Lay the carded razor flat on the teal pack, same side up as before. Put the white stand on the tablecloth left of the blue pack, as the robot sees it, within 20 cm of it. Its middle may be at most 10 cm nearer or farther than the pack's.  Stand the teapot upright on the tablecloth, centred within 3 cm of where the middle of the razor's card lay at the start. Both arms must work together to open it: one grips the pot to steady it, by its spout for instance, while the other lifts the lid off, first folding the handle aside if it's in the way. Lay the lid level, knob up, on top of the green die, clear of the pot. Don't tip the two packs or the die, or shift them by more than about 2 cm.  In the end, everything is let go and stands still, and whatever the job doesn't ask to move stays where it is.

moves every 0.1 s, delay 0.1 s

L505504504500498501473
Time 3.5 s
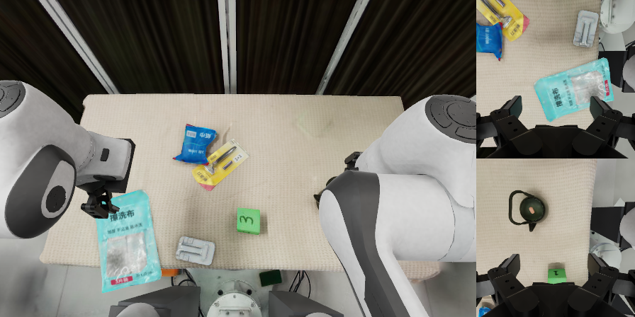C568 R555644287501600497496497400085e551558171 L432644293501600498496498400085e426558177

L509508508500496502473
L517516514499494503477
L521519518499493503486
L524519520499492503495
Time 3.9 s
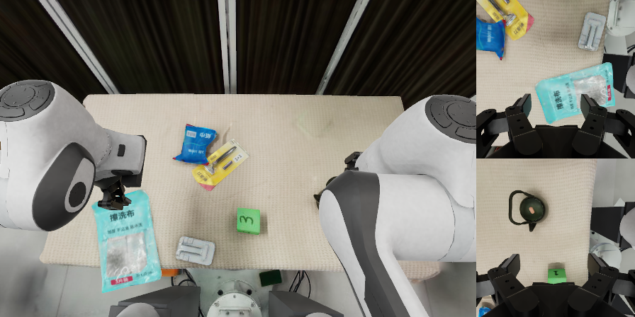C568 R555644287501600497496497400085e551558171 L436649296498600497502497400060e427555182

L523518519499491503500
L522518518499492503500
L521519519499492503500
L521519520499492503500
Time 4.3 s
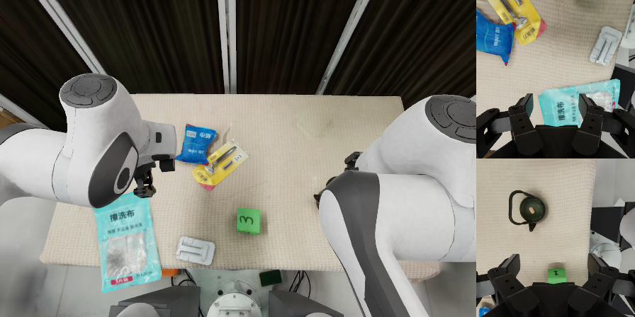C568 R555644287501600497496497400085e551558171 L446657304494600495515496401058e430551196

L520518520499492504500
L521518520499492504500
L521518519499492504500
L520519519499491504500
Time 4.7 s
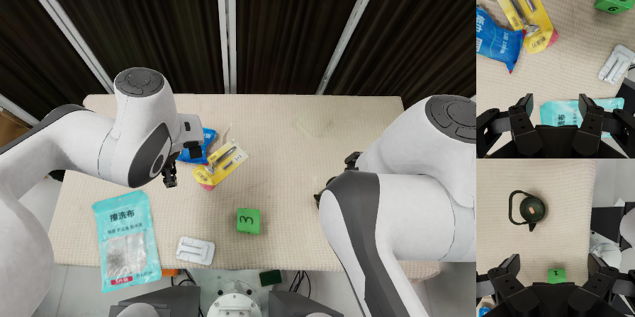C568 R555644287501600497496497400085e551558171 L455665311490599493526496404058e433550212

L520519519499491504500
L521519520499492504500
L521519520499492504500
L521519520499492504500
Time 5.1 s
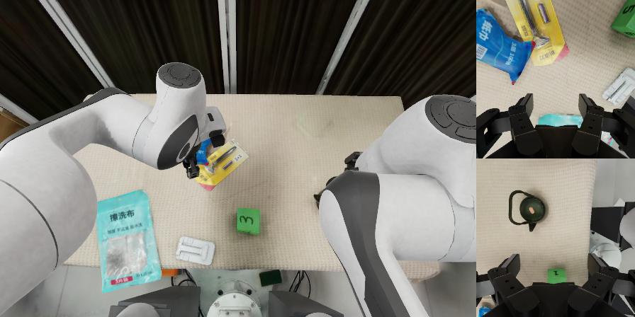C568 R555644287501600497496497400085e551558171 L463673319486598490539496408058e435552228

L521518519498492504500
L521518519499492504500
L521518519499492504500
L521519518499492504500
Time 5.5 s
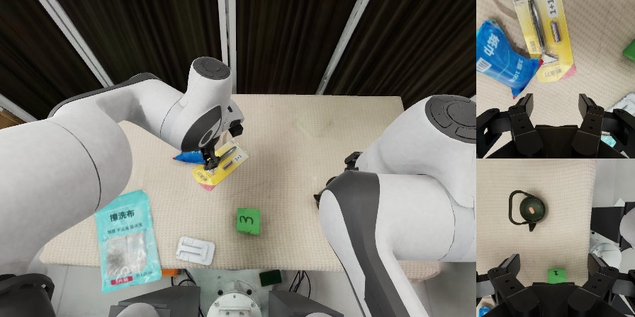C568 R555644287501600497496497400085e551558171 L472681326482597486549497413058e437557244

L521518519498492504500
L520517519499493504500
L516514516499494503500
L513511512499495503500
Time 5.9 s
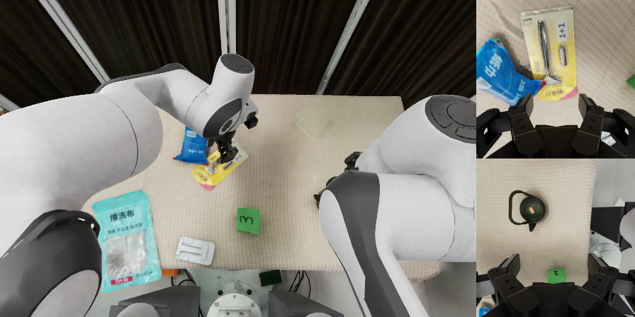C568 R555644287501600497496497400085e551558171 L481688333479596483559498419058e441564257

L509508510499495502500
L508507508500496502500
L507507506
L505505505500498502500
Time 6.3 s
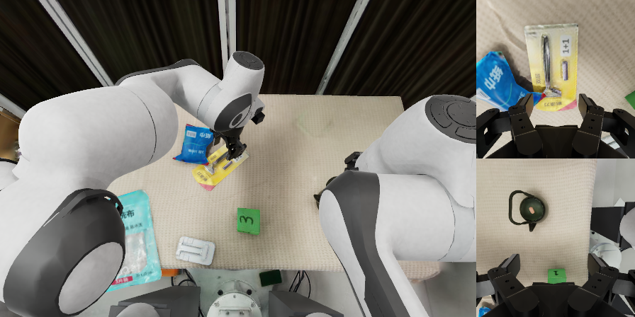C568 R555644287501600497496497400085e551558171 L485692337478596481563499423058e443569262

L504504505
L502503504
L503504503500498501500
L503504504
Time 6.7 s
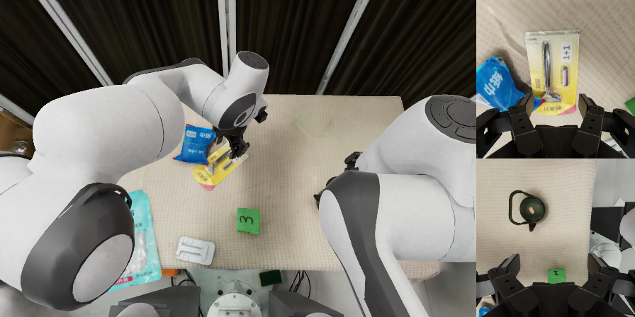C568 R555644287501600497496497400085e551558171 L487693338478595480565500424058e445571265

L505504505499498501500
L502503503
hold
hold
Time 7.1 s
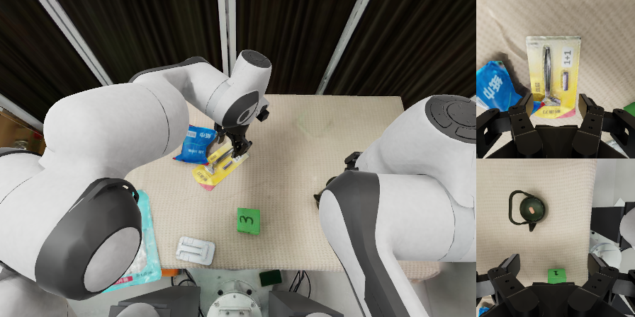C568 R555644287501600497496497400085e551558171 L488695340477595479567500426058e446573266

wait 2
L501507500
L501515500
L502527501
L501533501
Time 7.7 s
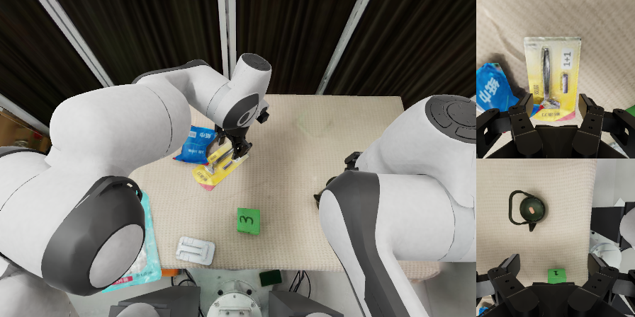C568 R555644287501600497496497400085e551558171 L488699339477595479567499426058e446575268

L499531500
L497526499
L496517498
L497512498
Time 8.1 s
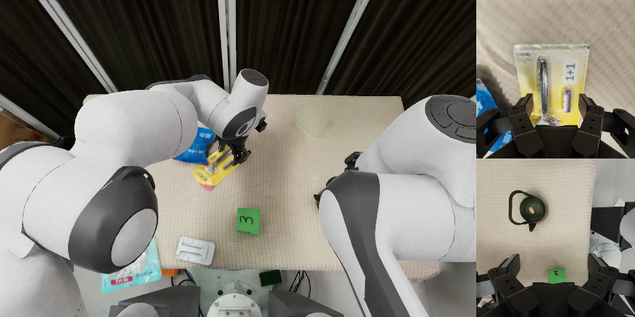C568 R555644287501600497496497400085e551558171 L487710339477595478567499426058e448580272

L499505500501500500460
L500502501501500500460
L500501501500500500460
L500501500500500500460
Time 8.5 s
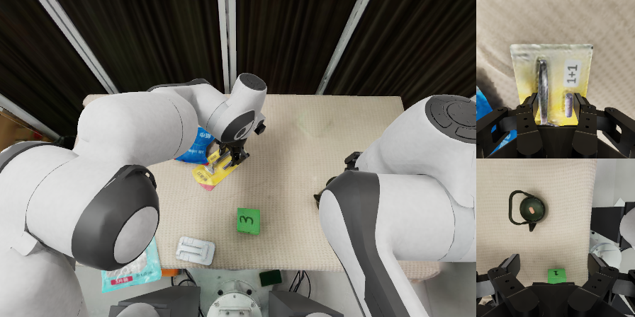C568 R555644287501600497496497400085e551558171 L487712338477595479567500426041e448580272

L500501500500500500463
L500501500500500500463
L500501500500500500463
hold
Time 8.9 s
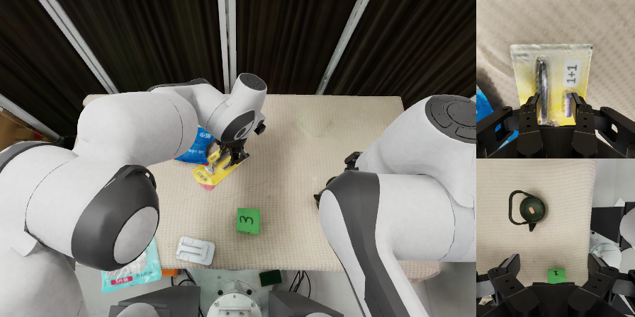C568 R555644287501600497496497400085e551558171 L487712338477595479567500426038e448580272

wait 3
L503500495
L506498491
L512495482
L515492478
L510492486
L503479495
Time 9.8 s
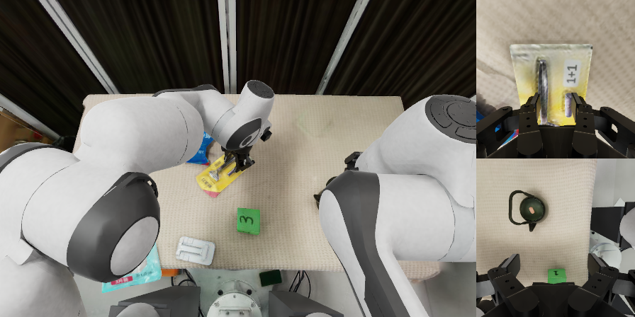C568 R555644287501600497496497400085e551558171 L491711332477595479567500425038e449578269

L499469500
L500467498
L501476496
L500493497
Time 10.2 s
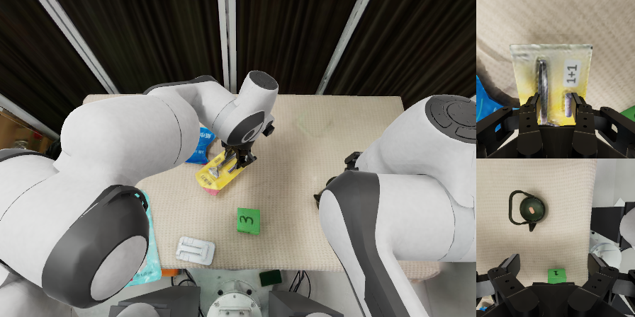C568 R555644287501600497496497400085e551558171 L492701332477595480567500426038e448573265

L500498499
L500497500
L501497500
L501497500
L501497500
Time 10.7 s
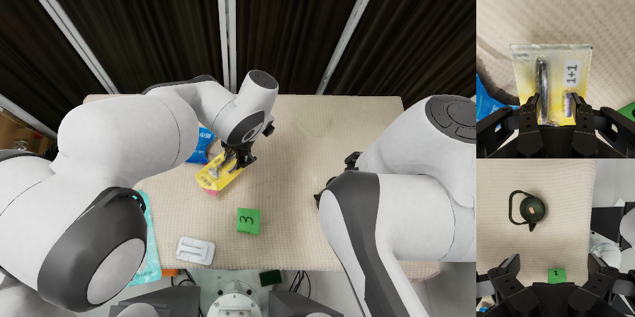C568 R555644287501600497496497400085e551558171 L492701331477595479567500426038e448572265

hold
hold
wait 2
R494504499 L497494498500498500490
R488508497 L495487497500496500490
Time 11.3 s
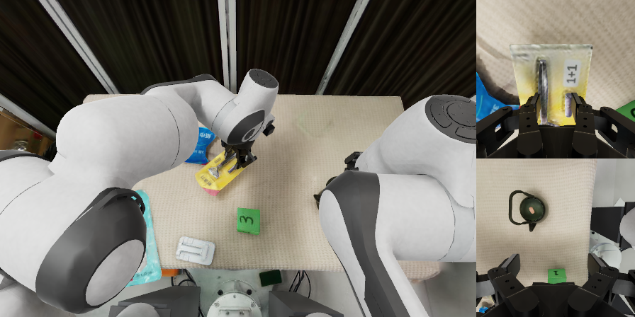C568 R555644287501600497496497400085e551558170 L492700331477595479567500426038e447572264

R477514495500501500500 L484488490500493500490
R472517494 L476494483500490500490
R470518493501502500500 L471502479500489500490
R472518493 L472502481501490500490
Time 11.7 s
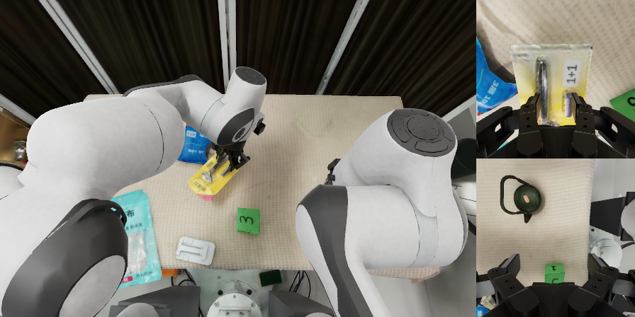C568 R546649285501600497495497400085e552558170 L485696326480595476575499434038e444567259

R472517493501502500500 L474500481501490500490
R471517494 L473500481501490500490
R471518494 L472501481501490500490
R471519494500502500500 L472501481500489500490
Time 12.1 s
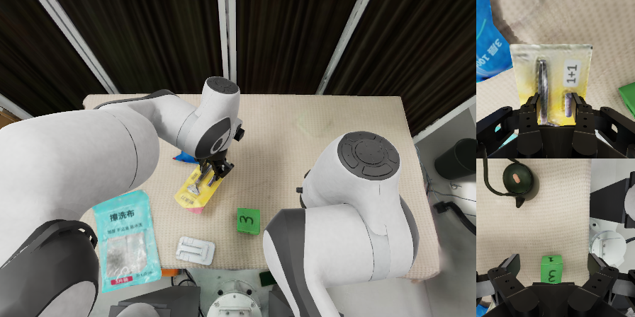C568 R534656282501600498493498400085e552558170 L473696318483595473584500446038e440562252

R471518494 L474501481500489499490
R471517494500502501500 L473500482501490499490
R472518494 L473500482501490500490
R472519495501501500500 L473500481501490500490
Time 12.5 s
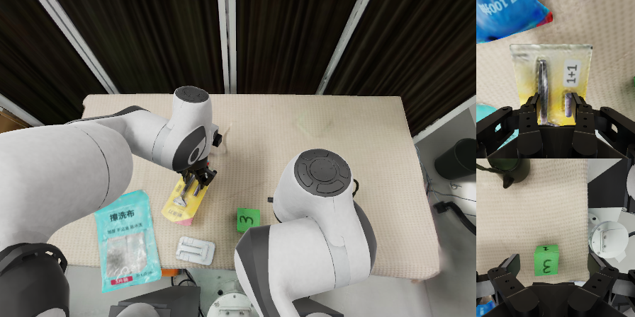C568 R523663279500600498490498400085e552557173 L462696311488595471592500460038e436557245

R471519494501502500500 L473500482501490500490
R470518494 L472501481501489500490
R472518494 L473501481500489500490
R471518495500501500500 L474500482500490500490
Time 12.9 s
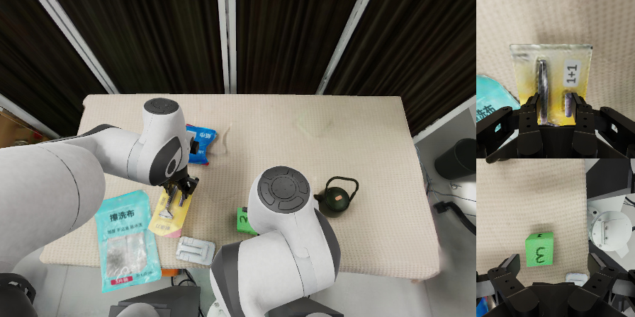C568 R511671276500600499489499401085e551555178 L450696303492595470597500475038e433554238

R470518494500502500500 L473500482501490500490
R470517494 L473500482501490500490
R471518494500502500500 L473501481501490500490
R471518494 L473500482500490500490
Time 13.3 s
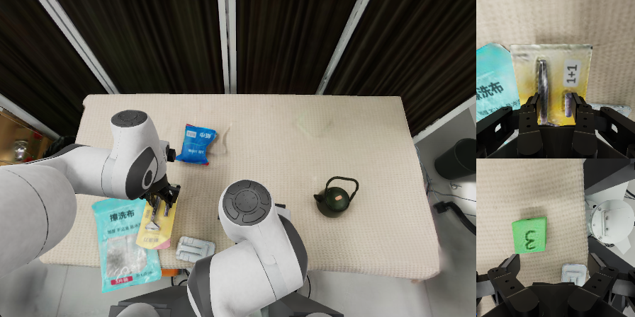C568 R499678273500600499487499401085e548552186 L439696295497595469600500490038e430552231

R471518494 L473500482501490500490
R470518494500502500500 L473500482501490500490
R471518494 L473500482501489500490
R472518494501501500500 L473500481500489500490
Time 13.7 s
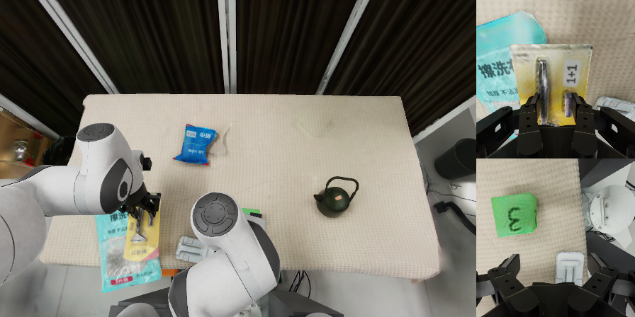C568 R487685270500600499484499401085e543551197 L428696287502595469600500506038e428551224

R472518495501502500500 L473500482500490500490
R472518495 L473501482501491500490
R473517496 L475506484501492500490
R478514497500501500500 L479509487501493500490
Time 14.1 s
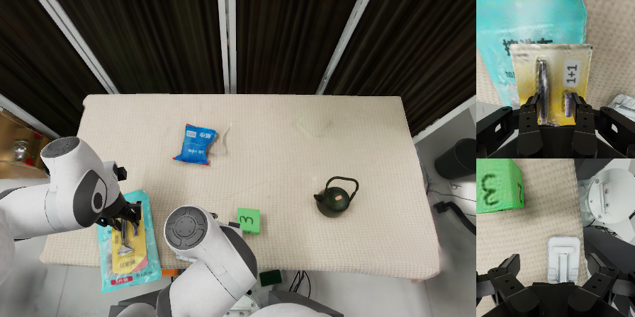C568 R476692267500600499483500402085e538551208 L417696280507595469598500521038e426550219

R483511498 L485511490500495501490
R486509497 L490511495500497501490
R488507498 L494512497
R491506499500501500500 L496511499
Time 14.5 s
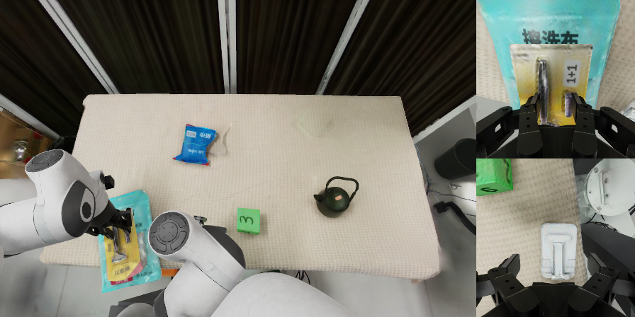C568 R469696266500600500482500402085e536552218 L411700276509595470596500528038e425550220

R492505499 L497509499500499500490
R493505498 L496507499
R495503499 L497505500
R495503499 L499506500
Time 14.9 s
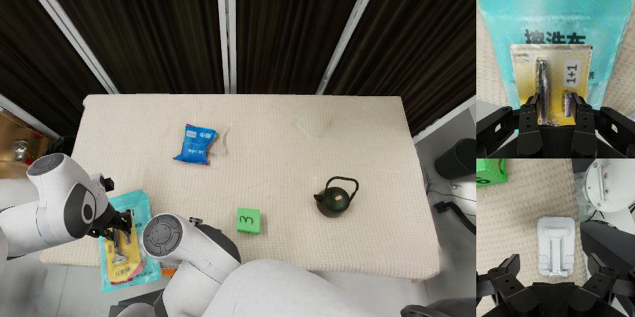C568 R466698265500600500481500402085e535553223 L410704275509595470596500529038e424551224

R494504499 L500507500
R493505498 L500508500
R496503500 L500505501
L500502501
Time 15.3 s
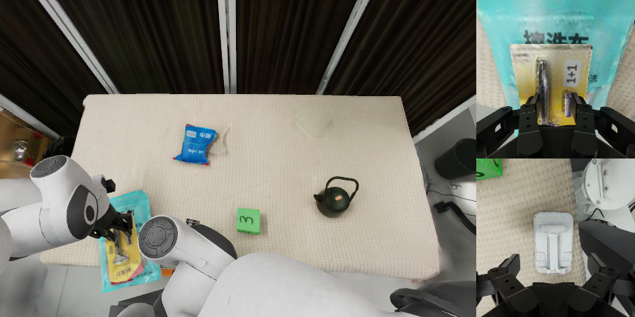C568 R464699265500600499481500402085e534554225 L410706275509595470596500529038e423551227

hold
hold
hold
R501506500 L500500501500500500525
R501512500 L500500501500500500525
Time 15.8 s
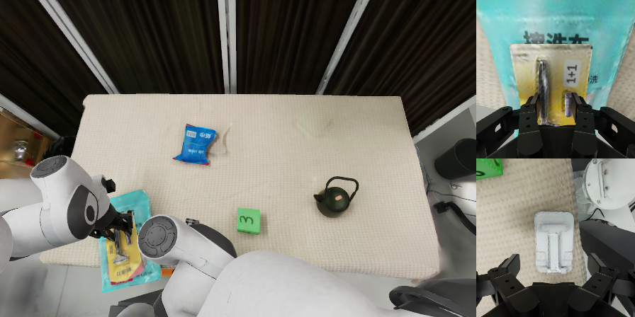C568 R464700265500600500481500402085e534555227 L410706275509595470596500529038e423551227

R501523500 L500500501500500500525
R500528500 L500501500500500500517
R499527500 L500495500502503499508
R499522501 L500490500503506498500
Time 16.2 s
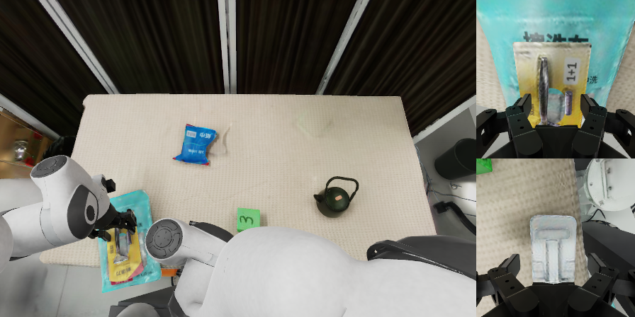C568 R465709264500600499481499402085e531558235 L410706275509595470596500528062e423551226

R499513502 L500481501506511496500
R499510501 L500477500507515495500
R499504501501501500460 L499478503508515494500
R499501501500501500460 L498481503507515494500
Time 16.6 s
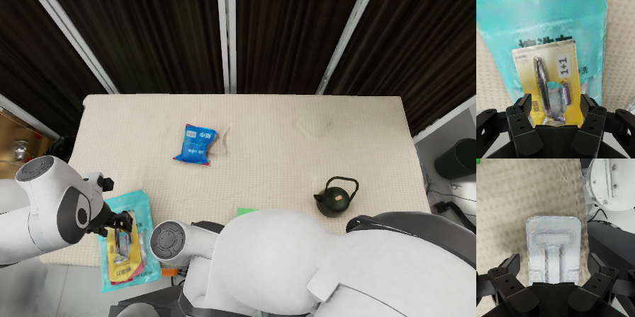C568 R465715265500600500481500402083e528562241 L410699276510597477599492510062e425550216

R499499500500500501460 L497485507507515494481
R499499501500500500460 L498485508507515495481
R500500500500500500460 L497487511507515495484
R500500500500500500460 L496489512507515494493
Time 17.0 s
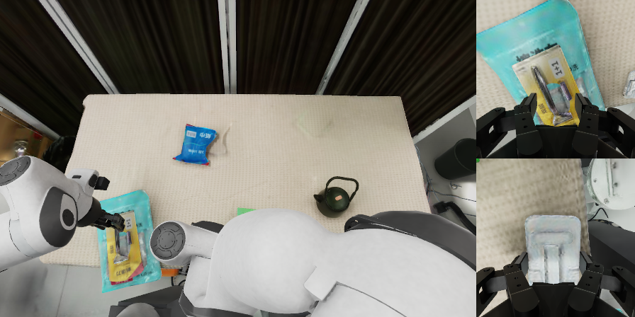C568 R464715265500600500480500402062e528562241 L409692280513598485598485486046e425550207

R500500500500500500460 L495492515506515494500
R500500500500500500460 L495494516507515494500
R500494500 L494496518507516495500
R500488500 L493497517507515494500
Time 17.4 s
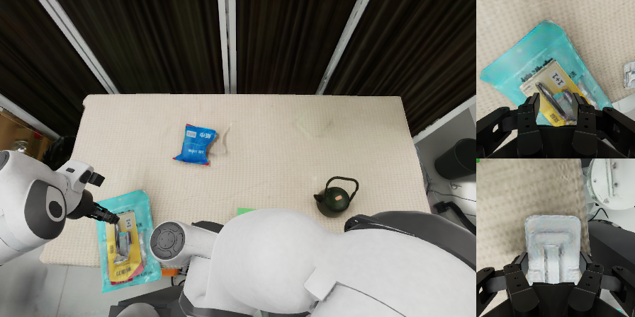C568 R464714265500600500480500402062e528561240 L407689286518598492590480462042e423550206

R501482500 L495497514505512495500
R501482499 L497498511504509496500
R501485499 L498498508503507498500
R501488500 L498499506503505498500
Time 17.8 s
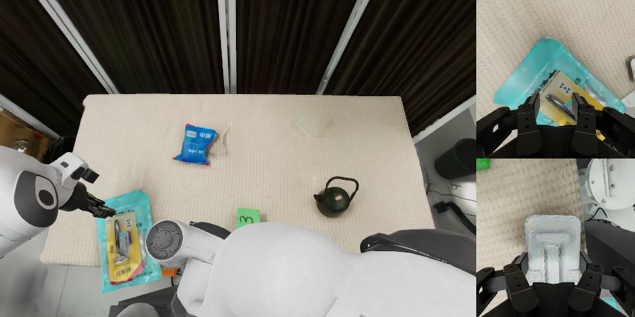C568 R464708265500600500480500402062e531558236 L405688291523597495581478446042e421550210

R501490500 L498499506502504499500
R500493499 L499500503501503499500
R500494499 L498500504501503499500
R501493500 L498499504502504498500
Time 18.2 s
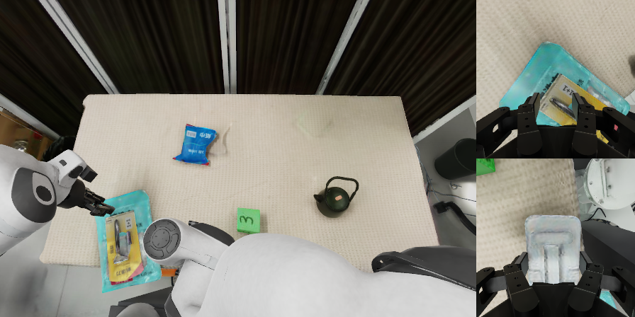C568 R464705265500600500480500402062e532557232 L404688293525597497577478441042e420550211

R501491501 L498498505502504498500
R501491500 L499499505501504499500
R500495499 L499500503
hold
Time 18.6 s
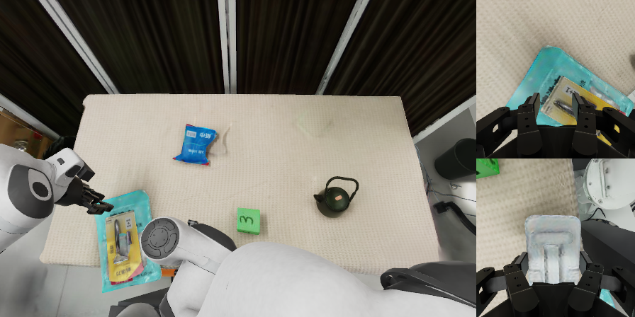C568 R464702265500600500480500402062e533555229 L403687295526596498574478436042e420550212

hold
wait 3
R499493503
R498487506
R492488518
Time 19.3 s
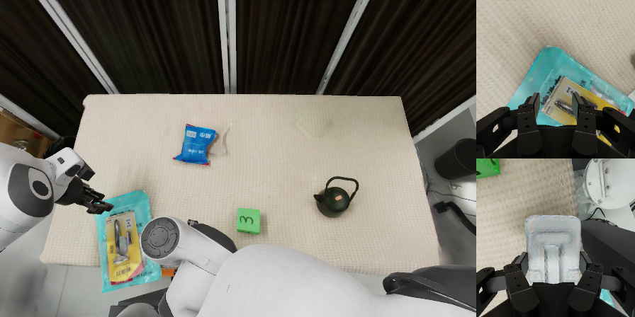C568 R464701266500600500480500402062e533555229 L403687295526596497573478436042e420550213

R487495526
R484502532
R485503532
R484500530
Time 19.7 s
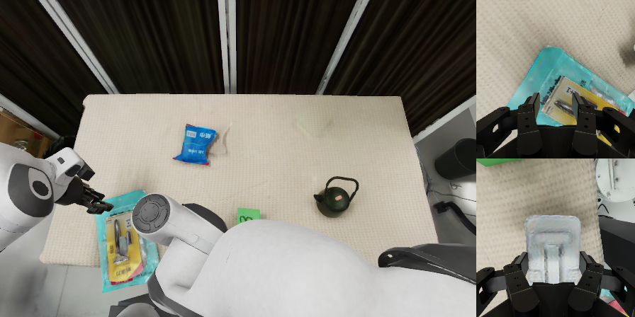C568 R459699276500600500480499402062e533557234 L403687295526596497573478436042e420550213

R484500530
R485502531
R486503532
R485502531
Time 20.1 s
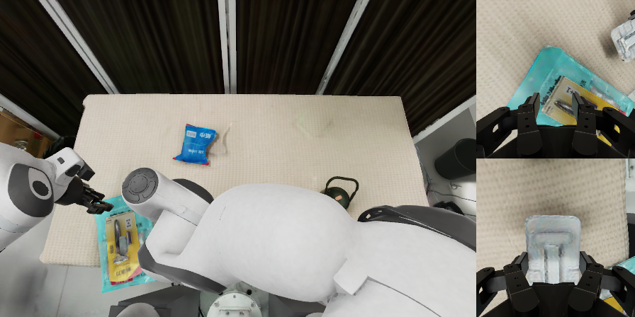C568 R453699289500600500480500402062e531562243 L403687295526596497573478436042e420550213

R484501531
R484501531
R485502531
R485502531
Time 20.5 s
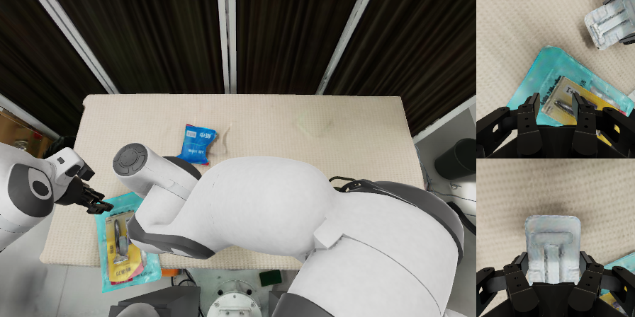C568 R446699301500600500480500402062e528568251 L403687295526596497573478436042e420550213

R485502531
R485502531
R485501532
R485502532
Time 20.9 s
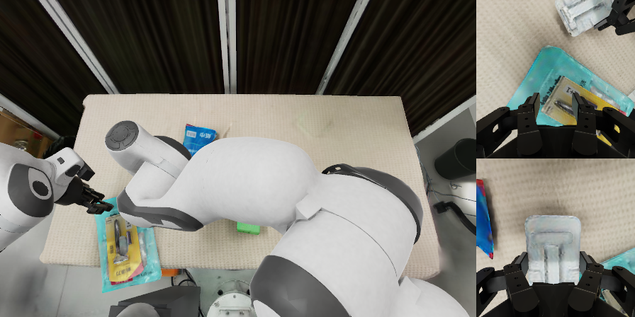C568 R440700314499600500480500402062e524575258 L403687295526596497573478436042e420550213

R484502532
R485502531
R485501531
R485501531
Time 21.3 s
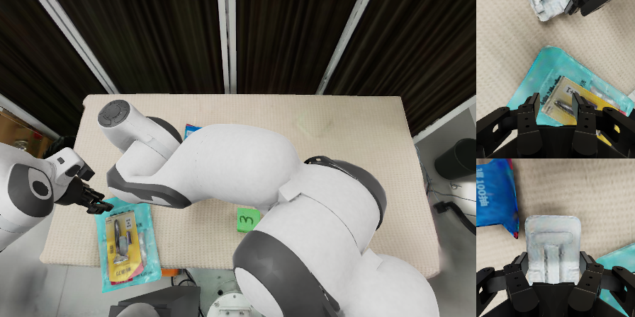C568 R434700326499600500480499402062e520584264 L403687295526596497573478436042e420550213

R484502532
R484505531
R485507531
R488514525
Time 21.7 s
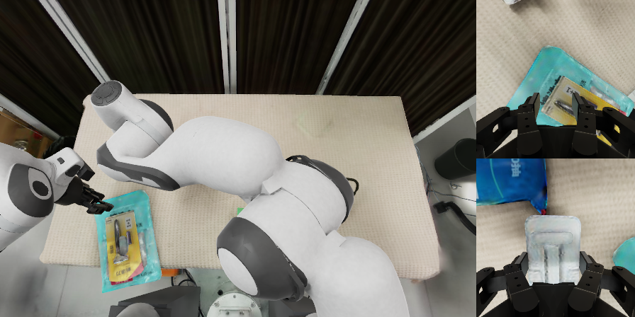C568 R427701339500600500480500402062e514595268 L403687295526596497573478436042e420550213

R490518519
R493517513
R496513509
R498510505
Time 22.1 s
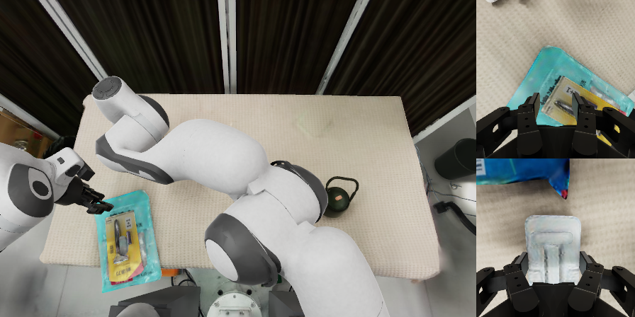C568 R424708346500600499480499402062e510607271 L403687295526596497573478436042e420550213

R499511503
R498510503
R499508504
R499504502
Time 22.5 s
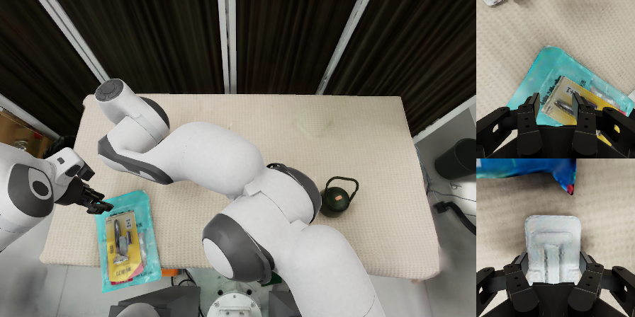C568 R423712347500600499480499402062e508611271 L403687295526596497573478436042e420550213

R499504501
R499506501
R500508501
R500506502501500500521
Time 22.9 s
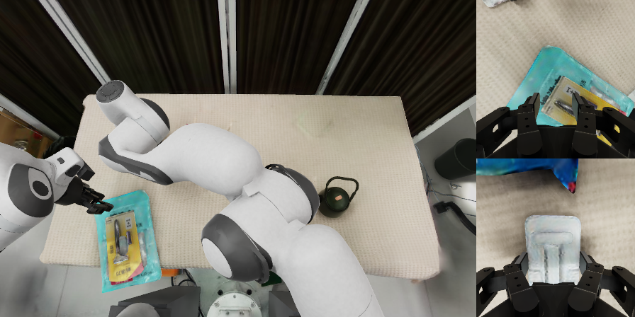C568 R423714347500600499480499402062e508612272 L403687295526596497573478436042e420550213

R499502502501500500520
R500503501501500499521
R500502500500499499514
R500501500500499499505
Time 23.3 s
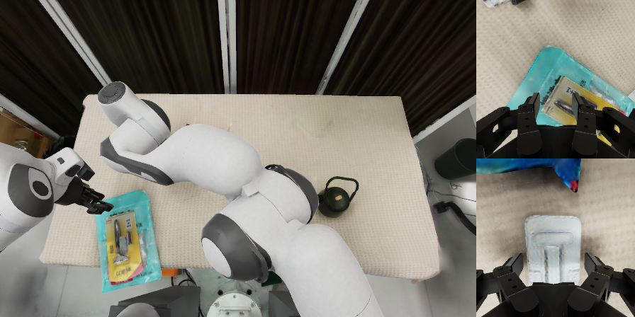C568 R423715347500600499480499402080e508613272 L403687295526596497573478436042e420550213

hold
hold
hold
hold
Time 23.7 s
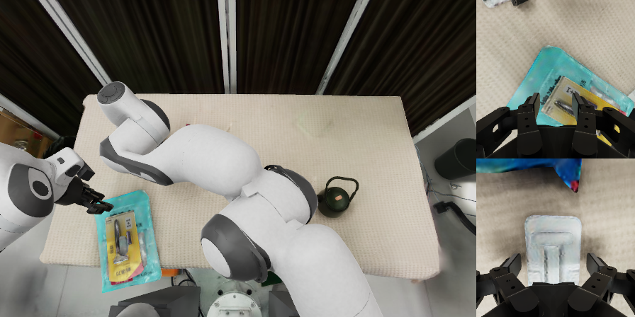C568 R423715347500600499481499402082e507613272 L403687295526596497573478436042e420550213

hold
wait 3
R500492500
R501485500
R506471498
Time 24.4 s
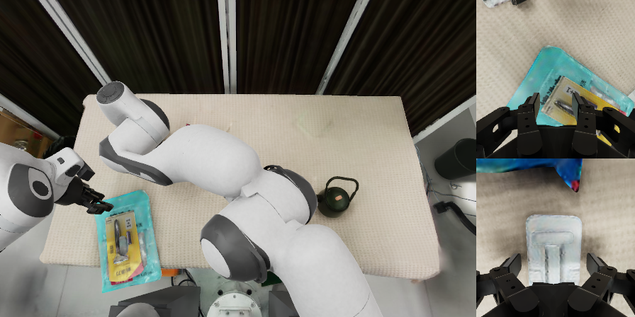C568 R423713348501600500481500402082e508612271 L403687295526596497573478436042e420550213

R512465495
R520468493499500501460
R525475492499500501460
R528485490500500501460
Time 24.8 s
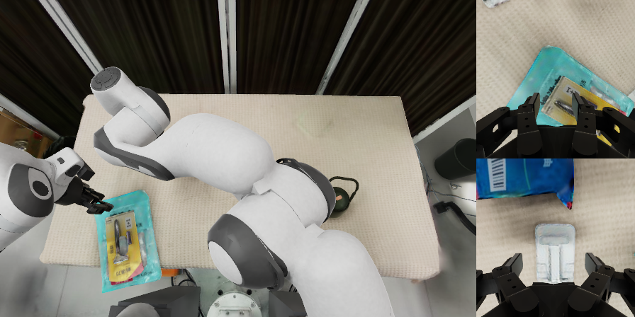C568 R429700347501600500481500402074e513600270 L403687295526596497573478436042e420550213

R530488489500500501467
R532491488500499501476
R533493490500499501485
R533495490500500501494
